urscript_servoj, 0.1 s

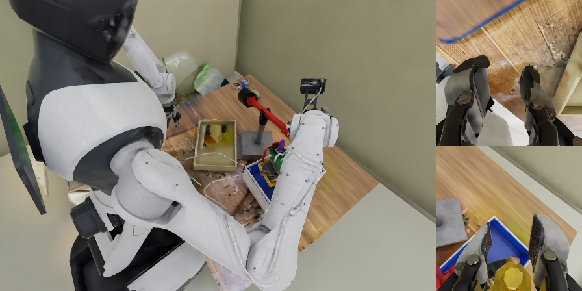R joints -38 -34 59 -104 -34 -9 55, 572 -255 370, 77 36 -53, 55 -80 25, 40. L joints -14 -37 45 -128 -121 37 42, 238 218 110, 1 0 -100, 78 -63 1, 30. Camera -6 -477 919, 35 47 -81, 80 -60 0
servoj([-0.6713, -0.5881, 1.0373, -1.8157, -0.5884, -0.1576, 0.9550]) # right
rq_move(169) # right
servoj([-0.2504, -0.6427, 0.7904, -2.2366, -2.1079, 0.6540, 0.7296]) # left
rq_move(192) # left

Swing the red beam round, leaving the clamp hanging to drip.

servoj([-0.7236, -0.5423, 1.0686, -1.8435, -0.5701, -0.1604, 0.8855]) # right
rq_move(167) # right
rq_move(191) # left
